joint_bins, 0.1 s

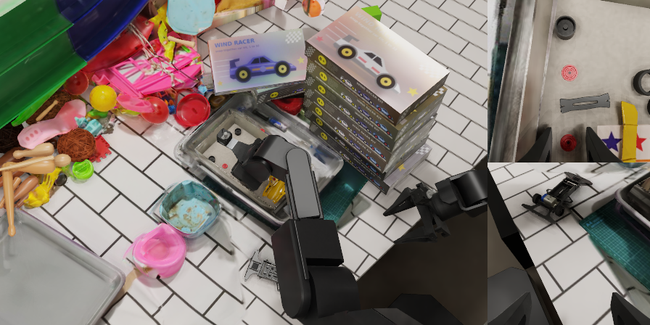R joints 6 36 27 -126 -33 19 46, 263 -78 108, 41 71 -57, 87 -50 0, 59. L joints 45 7 -40 50 26 50 -62, 595 33 28, 43 8 -90, 26 -96 4, 25. Camera 122 459 1151, 38 -34 -86, -67 -74 0

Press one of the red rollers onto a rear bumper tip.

128 128 128 128 128 128 128 153 128 128 128 127 128 128 129 67
